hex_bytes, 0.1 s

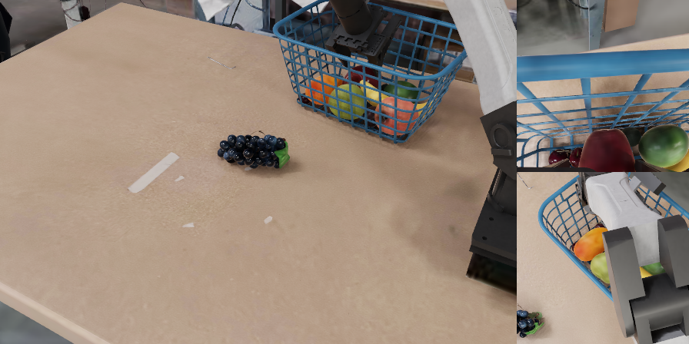R 206 534 1009, 45 82 35, 71 -9 -70, 74. Camera 605, -1 63 78, 100 1 0

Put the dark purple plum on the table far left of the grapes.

8008008007F6808806003
